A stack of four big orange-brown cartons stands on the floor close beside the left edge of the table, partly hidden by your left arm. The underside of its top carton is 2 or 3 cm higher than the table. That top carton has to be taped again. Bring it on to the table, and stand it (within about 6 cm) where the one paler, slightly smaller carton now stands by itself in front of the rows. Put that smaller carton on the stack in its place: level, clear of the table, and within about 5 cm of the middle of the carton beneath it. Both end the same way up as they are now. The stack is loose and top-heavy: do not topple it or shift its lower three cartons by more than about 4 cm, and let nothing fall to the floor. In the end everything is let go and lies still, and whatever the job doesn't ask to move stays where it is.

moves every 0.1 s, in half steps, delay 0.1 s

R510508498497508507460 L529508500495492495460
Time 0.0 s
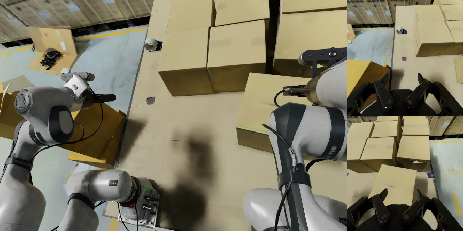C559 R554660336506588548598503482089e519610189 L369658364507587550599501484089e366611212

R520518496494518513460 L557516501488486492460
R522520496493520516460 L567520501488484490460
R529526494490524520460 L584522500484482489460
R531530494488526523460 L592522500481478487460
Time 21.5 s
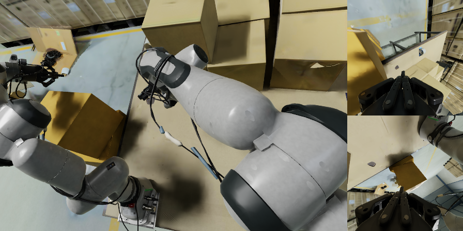C559 R402667362415553501469451419000e514585268 L289661413549580535532446578000e340594306

R409520512487508507500 L428504476505502503500
R398522508485508507500 L417504472507502503500
R414518511487506505500 L435502478
R412520509487506507500 L432502477506502501500
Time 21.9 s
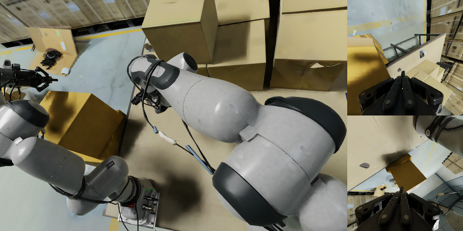C559 R390671359414551499468445422000e510587273 L277662409548580537533445576000e336597306

R408520510487508507500 L428502478507502503500
R398524508485508507500 L417502474507502503500
R414518511487506507500 L435502478
R410520510487506507500 L430502477504502501500
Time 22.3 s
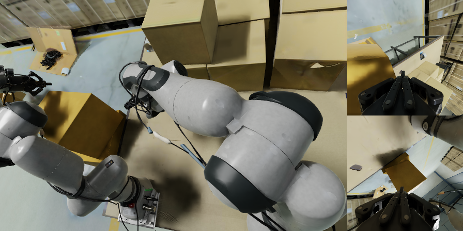C559 R380674356413550497468441426000e505590278 L267663405546579540534443574000e331600307

R404522511487508507500 L426502478507502503500
R394526509485508509500 L416502476507502503500
R412520509489508506500 L433502481
R408524510487508507500 L430504477506500501500
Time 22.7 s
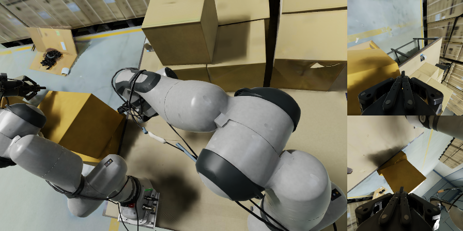C559 R369678354412548496469437429000e501594283 L257664402545578542535441572000e325604308

R404524511487508507500 L424504478507502503500
R393526507485508509500 L415504474507502503500
R413522511487508507500 L433502479
R408526510487508507500 L433506479504502501500
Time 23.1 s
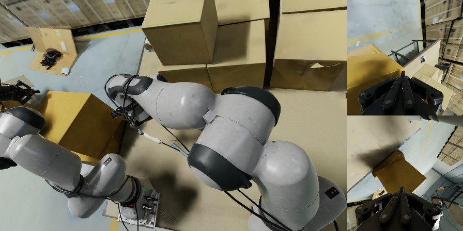C559 R360681352411546495469433432000e496598287 L248665399545577545536439570000e320608308

R404526511487508507500 L431510479505502503500
R393528507485510509500 L422512479505502503500
R412522509487508509500 L439510481
R408526510487508509500 L452526485
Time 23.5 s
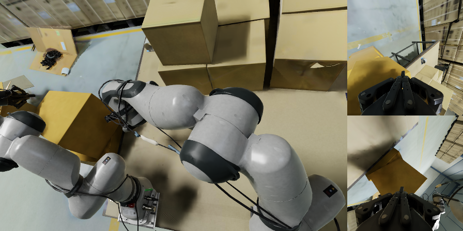C559 R348685349410544494470429437000e489604291 L237667395544577547536437569000e312615308

R404528511487510507500 L465542489498504500500
R396532508487510509500 L471554489496506499500
R412526509489508506500 L480542492
R410530510489508506500 L488554490494506499500
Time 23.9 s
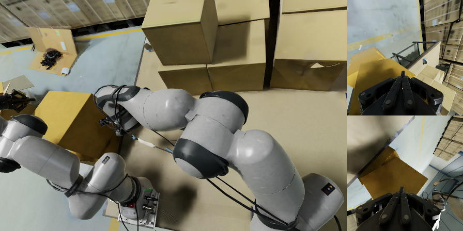C559 R340689347409542493470425440000e484610294 L233673394545577546537437569000e308621308

R408530510489510506500 L496566489492506500500
R406532510489510506500 L502574487490506500500
R418528510491508506500 L502562487490506502500
R425528513491508506500 L504558489488504502500
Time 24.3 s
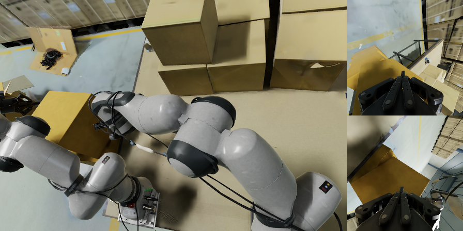C559 R330692345408540493471422444000e477617295 L233683393547577543537438569000e306626310

R432524516493508505500 L504552489489504504500
R438520518493508505500 L502548489489502504500
R444518515495506505500 L502544489491502504500
R450518516495506503500 L500540490491502504500
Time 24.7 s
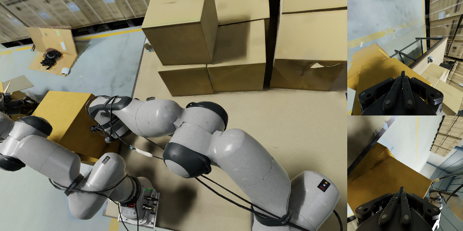C559 R322695344407537492472420447000e472624296 L234690393550577539538440570000e305628311

R456516515496506503500 L498534490491502506500
R460516516496506501500 L496530491493500505500
R462516516 L496528491493500505500
R464516513 L496528491493500505500
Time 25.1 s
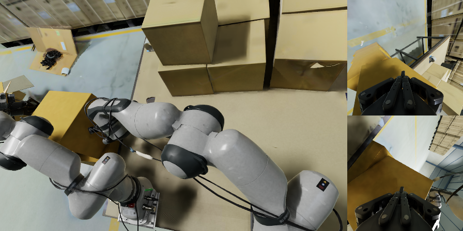C559 R318696343407536493473418450000e470627296 L235694393550578538538441571000e304630312

R464516513 L498528490493502505500
R470514514 L498522490493500505500
R476514515 L496516493493500507500
R481512518 L496512493493500507500
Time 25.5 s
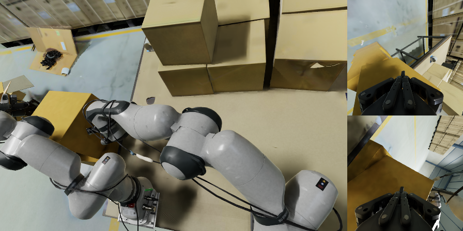C559 R316697343407535493473418450000e468629296 L235697392551578537539441571000e304631312

R483512518 L496508491495500507500
R485510517 L496508491495500505500
R485512515 L496508489495500505500
R486510513 L498504490495500505500
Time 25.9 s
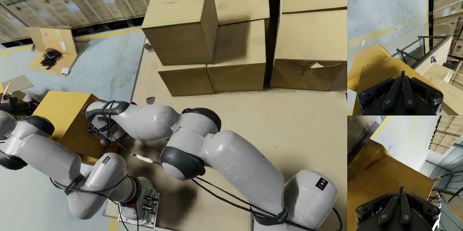C559 R315698344407536493472418450000e467631296 L235698392550579536540442572000e305630312

R488506511 L501500494
R493500507 L503496495
R497496505 L503494495
R501494504 L503494495
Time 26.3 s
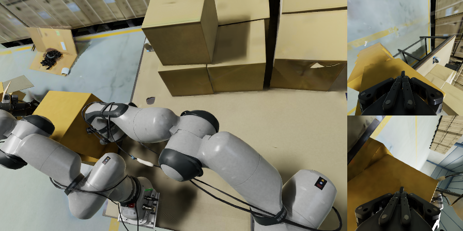C559 R314699345407536494471418450000e466633295 L234698392548580535541444572000e305630313

R502496502 L502496498
hold
R504500497
R504500497
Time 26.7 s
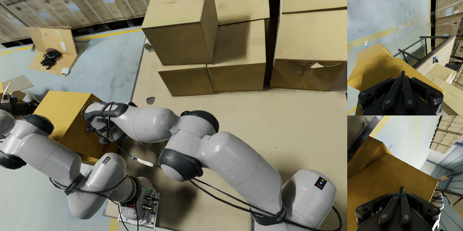C559 R314698345407536494471418450000e466633295 L235697391548580535541444573000e306628312

R504500497
R504500497
R504500497
R504500497
R504500497
R504500497
R489498504498502500500 L516498497499504494500
R476494511 L531496494496510491500
R465494517 L544496487493514487500
R454496523 L549496482493514483500
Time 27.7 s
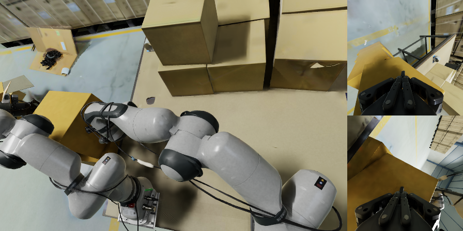C559 R313698346407537495470418451000e465634295 L238698391551580532541444572000e306628313

R455500521 L543496481493514485500
R460502516 L537498480493512485500
R468502514 L531498482494510489500
R472500514 L529498482494508489500
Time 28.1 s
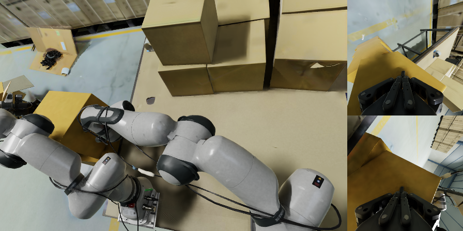C559 R309698348408538496469419451000e462638293 L242697389556578528541444572000e306628313

R474478513 L535482479494510489500
R474456513501500506500 L540466476493510487500
R474428513502502508500 L548444472493512485500
R476400513502502508500 L557424468493512483500
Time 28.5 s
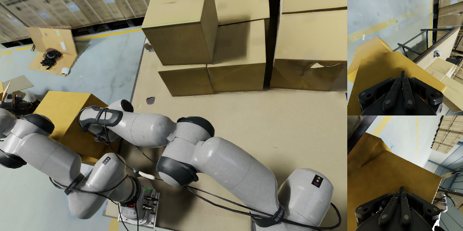C559 R308698348408540495468419451000e461638293 L242697389555578528542445572000e306628313

R490374510502502510500 L574400461492512481500
R504348507502500510500 L591384453490512480500
R506362509500500512500 L590398451489510478500
R535378511502498508500 L618412448487508476500
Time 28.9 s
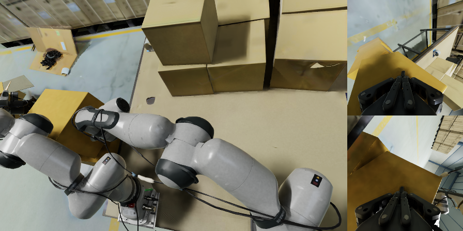C559 R308689347408539495468419450000e463634291 L242688389554579528544445571000e308624312

R560398515503496505500 L642430447485506476500
R554418518501496506500 L637446450485506476500
R561420519503496505500 L643448451485506476500
R569426517505494507500 L653454449484504479500
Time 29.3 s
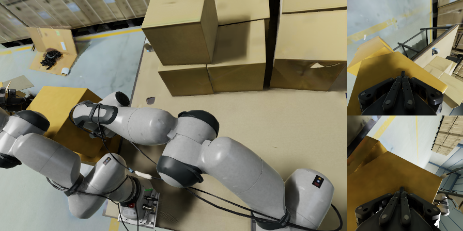C559 R316684347410542492467420450000e468625292 L250684388554580526544446572000e314616311

R549430513506496509500 L637460450486504478500
R557430511506494509500 L647462450486502478500
R565428511506492511500 L655464451486500480500
R547428509505494513500 L639466452486500480500
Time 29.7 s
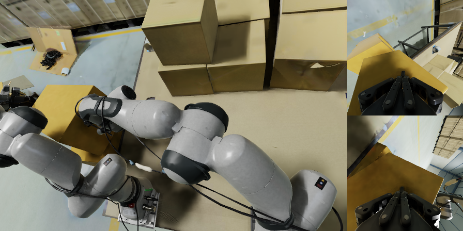C559 R325685348412546490466422448000e473618292 L258683387554580524544448574000e320609310

R530424508505496513500 L626466455488502482500
R536422509505496513500 L634466457488500482500
R548422507507492513500 L646468457486498482500
R534422508507494513500 L635470459486500482500
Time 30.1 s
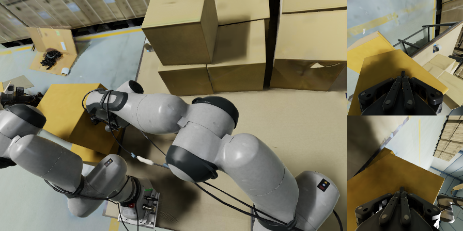C559 R335685349413548488465423446000e479612292 L266683385554581524542450575000e327602307

R545422511507494513500 L647468461487500484500
R528422509507494515500 L631468462489500484500
R540422508507492513500 L643468459487498484500
R551424510509492513500 L655468459487498484500
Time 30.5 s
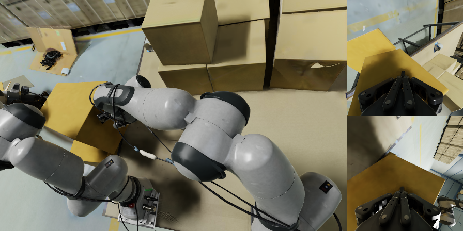C559 R346685350415550485466425444000e486607291 L276683384553582523541452578000e334596303

R533424510509494513500 L639468462487500484500
R541424510509492513500 L648468463487500484500
R524424507509492513500 L631468464489500484500
R534424508508490511500 L644470463489498484500
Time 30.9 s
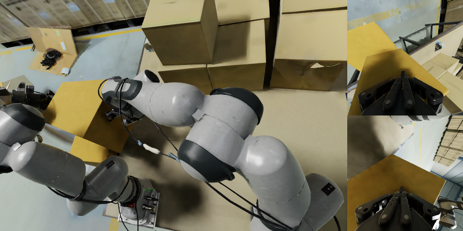C559 R355685351416551483466426442000e490603290 L284682384552582522540454579000e340592300

R545426509510490510500 L656472465487498486500
R528424507511492512500 L640470468487500486500
R534424508511492512500 L649470468487500486500
R517424505509494513500 L632468468489500486500
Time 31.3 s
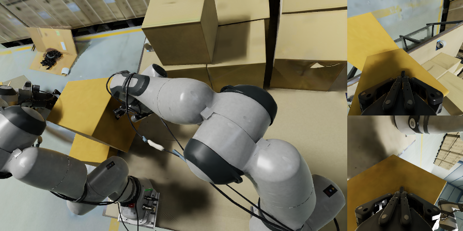C559 R367685352418554481467428440000e496599288 L295683383551583521538456581000e347588295

R527426505509492513500 L642470466487498486500
R540426504510490510500 L654472465487498486500
R521426504511492512500 L639470468487500486500
R530426506511492512500 L647470469487500486500
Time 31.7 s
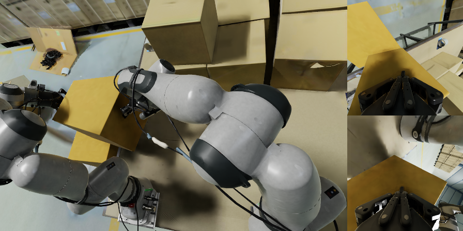C559 R377685353420556478467429437000e500595286 L305683382551584520537458583000e352586290

R511424504509494515500 L630470468489500486500
R521426502511492514500 L642472468487500486500
R533428502511492512500 L655472467487498488500
R515428501511494514500 L637470471487500488500
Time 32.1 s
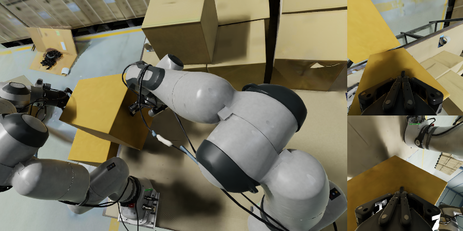C559 R387685353422558477467431435000e504593283 L314683381550584518535460585000e356584286

R523426502511492514500 L645470469487500488500
R504426499509494515500 L629470470489500488500
R516426497509492515500 L641472470487500488500
R526428497511492512500 L653472470487500488500
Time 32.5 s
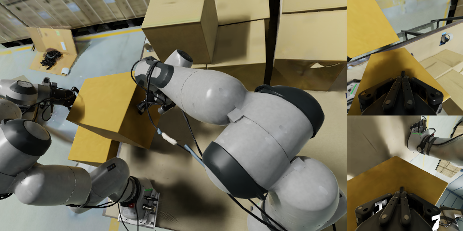C559 R397685353424560477467433434000e508590280 L324683380550585517535462586000e361583281

R510428498511494514500 L637470473487500488500
R518428498511494514500 L643470472487500488500
R500426498511494516500 L627470473489500488500
R511428496511494514500 L639470472487500488500
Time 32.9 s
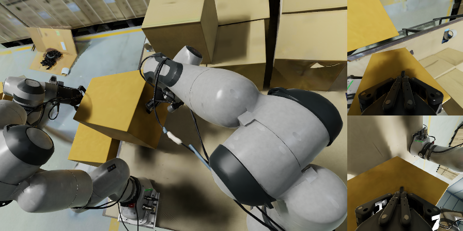C559 R407685353425562477467435432000e511588277 L334683379549586515535465587000e365582277

R524428495511494514500 L651470472487500488500
R505428497511494514500 L636470475489500488500
R513428495511494514500 L646470475489500488500
R495428497511494516500 L628468477491498487500
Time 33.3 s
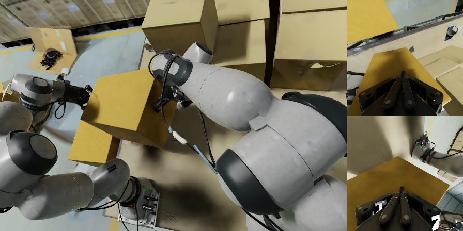C559 R417685353427564477467437430000e514586273 L343683377548587512535468588000e369582273

R507430495511494516500 L640468478489498488500
R521432494511494516500 L655468477489498486500
R505432495511494516500 L639466481491500485500
R513432493511494514500 L647466481491500485500
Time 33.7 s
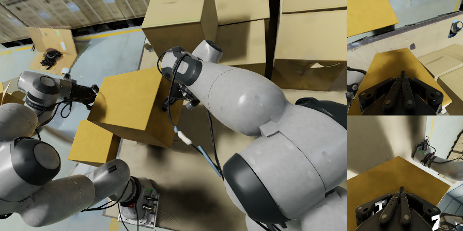C559 R426685352428565477467439428000e517585270 L351684376547588510535471589000e372583269

R495430493511494514500 L631466482493498485500
R504432491511494514500 L644466484491498485500
R516432491511494514500 L655464481491498485500
R501432494511494516500 L640464485491498485500
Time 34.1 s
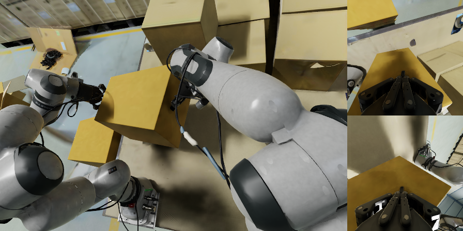C559 R436685352429567478466441427000e520584265 L362684375546588508535474590000e374583265

R509432494511494516500 L648464483491498485500
R493434493511494516500 L629464485491498485500
R505436493511492514500 L643464482491498485500
R517438493513492514500 L655462481491498487500
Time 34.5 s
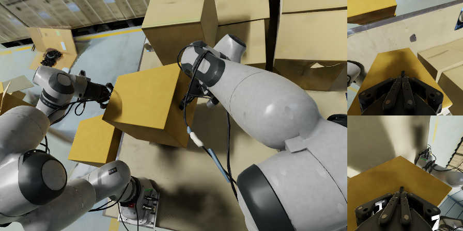C559 R446684351430569479466443426000e522583261 L371684374546589506535476591000e377584263

R499438494511492516500 L640462485491498487500
R507438493511494516500 L648462483491498487500
R491438494511494516500 L629460485491498485500
R503438493511492514500 L643462482491498485500
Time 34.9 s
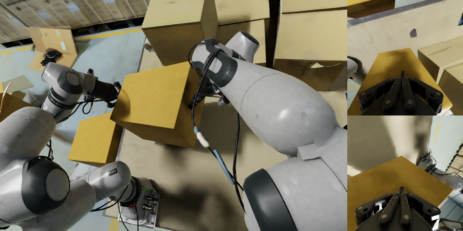C559 R456685350431570480465445424000e524583258 L381685373545589504535478591000e378584260

R515440491513492514500 L655462481491498485500
R499440494511492514500 L640460485491498485500
R507440493511492516500 L648460483491498485500
R489440494511492516500 L631458484491498485500
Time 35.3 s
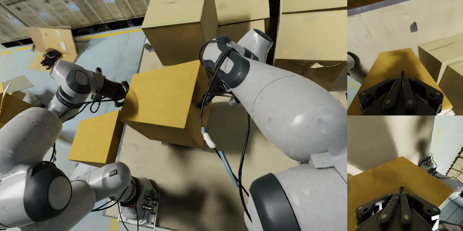C559 R465685350433571481465447423000e526582255 L390685372544590502535481592000e379585259

R501442494511492514500 L644458484491496485500
R515444491513492514500 L657458481491496487500
R498444492511492514500 L641458482491498487500
R507444493511492516500 L649458481491498487500
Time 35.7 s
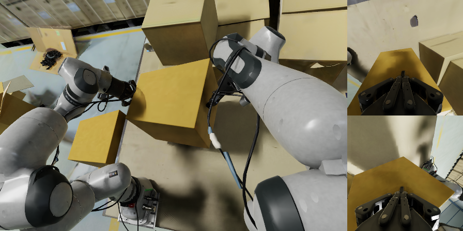C559 R475685349434573482465449421000e527582253 L401685371543590500534483592000e380585258

R489442494511492516500 L631456482491498485500
R500444492511492516500 L644456484491498485500
R513446491513490514500 L657456481491498485500
R496446493511492514500 L642454486491498485500
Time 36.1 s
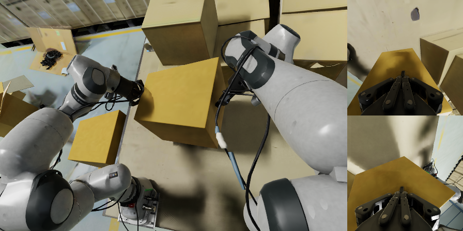C559 R484685348435574483465451420000e528582250 L409686369543590498534486593000e381585257

R504446491511492514500 L652452484491498485500
R488446492511492516500 L635450490491498485500
R500448490511490514500 L649448489491496484500
R484448493511490516500 L633446494493498483500
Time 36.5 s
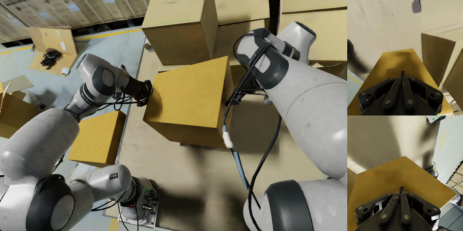C559 R493685347436575485465453419000e529582248 L418687367542591497534488593000e381585256

R498448490511490514500 L649446493491498484500
R482448493509492516500 L632446496491498484500
R498450490511490514500 L648446497491498484500
R482450491509490516500 L635446500491498484500
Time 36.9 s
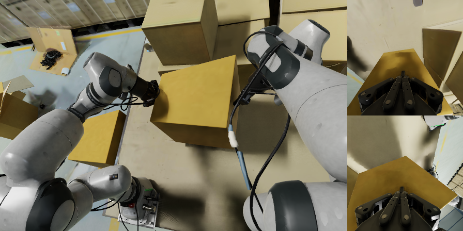C559 R501685346437576485465455418000e530582247 L425687365541591496534490594000e382585256

R474450493509490515500 L627448501491498484500
R488452492509490515500 L640448499490498482500
R506452489511490514500 L660448497488496482500
R498452490511490514500 L650446497490498482500
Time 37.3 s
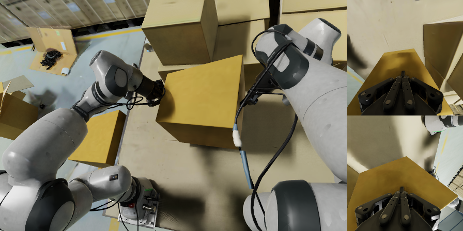C559 R508686345438578486465457417000e530583247 L432687364540591494533491594000e382585257

R479448496509492516500 L632446498490498482500
R487450494511492516500 L638444497490498482500
R479450496509490515500 L632444498490496482500
R500452492511490514500 L654444496489496484500
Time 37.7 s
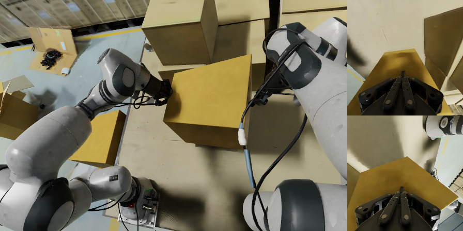C559 R514686344439578487464458416000e531583246 L438687363540591493533493594000e382585259

R489450494511490514500 L642446496489498484500
R503450495511490514500 L656446494488498482500
R485448499509490515500 L638446495488498482500
R500450498511488514500 L651446492489496484500
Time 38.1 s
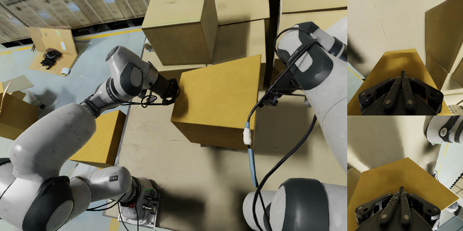C559 R523687342440579488464460416000e532583245 L447687362540591491533495594000e382584262

R484448501509488515500 L636444495489496484500
R476448503509490516500 L627444495491498484500
R488450502511490516500 L639444493489498484500
R508452500511488514500 L659444489489498484500
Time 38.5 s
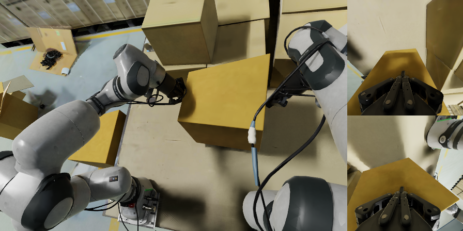C559 R529687341441580489464462415000e532583245 L453687362540591490532496595000e383584265

R498450502511488514500 L649444491489498486500
R481450506509490515500 L631444492489498486500
R487452509509490515500 L637444491489498484500
R479454508507488515500 L629444495489498484500
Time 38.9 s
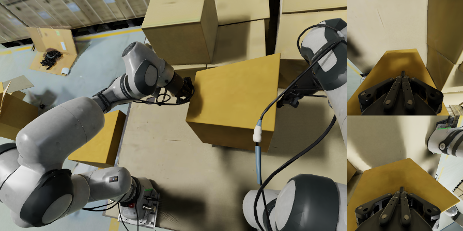C559 R537687339442581491464465414000e533583244 L461687360540591489532498595000e383584269

R501454504509488515500 L651442488487498486500
R489454508509488516500 L639442491489498486500
R505456507509488515500 L655440488487496484500
R488458511507488517500 L637442491489496484500
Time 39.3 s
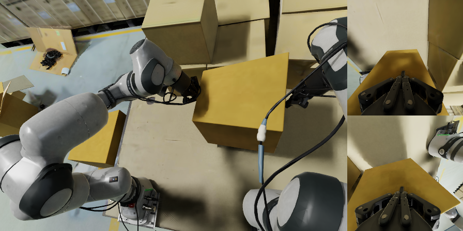C559 R544686338443582493464467413000e533583244 L469688359539591487532500595000e383584273

R500458510509488515500 L651440488487496484500
R484460513507488515500 L635440490489496484500
R478460513507488515500 L627440491489496484500
R490460512507488515500 L640440488488496482500
